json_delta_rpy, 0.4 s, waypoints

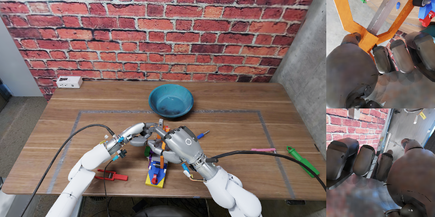R 405 57 322, 38 87 -31, -60 -3 -80, 26, tips -19 -138 247, -16 -172 247, -3 -137 150, 18 -140 143, 34 -151 127. L 506 29 179, -17 -95 -25, 98 -18 2, 25, tips -45 149 237, -44 183 237, -19 146 142, 0 150 131, 19 159 122. Camera 41 8 890, 66 1 -75, 2 -100 0

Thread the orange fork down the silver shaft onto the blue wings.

{"right": {"position": {"x": -0.1, "y": 0.2, "z": 0.7}, "rotation": {"roll": 0.0, "pitch": -0.1, "yaw": -0.1}, "grip": 0.30, "thumb": {"thumb_x": 0.3, "thumb_y": -0.9, "thumb_z": -0.3}, "index": {"index_x": 0.4, "index_y": 1.3, "index_z": -0.5}, "middle": {"middle_x": -0.1, "middle_y": -0.1, "middle_z": -0.1}}, "left": {"position": {"x": -0.4, "y": -0.6, "z": -2.0}, "rotation": {"roll": -0.2, "pitch": 0.1, "yaw": 0.0}, "grip": 0.42, "thumb": {"thumb_x": -2.4, "thumb_y": -5.0, "thumb_z": 1.6}, "index": {"index_x": -1.5, "index_y": 3.7, "index_z": 0.9}}}
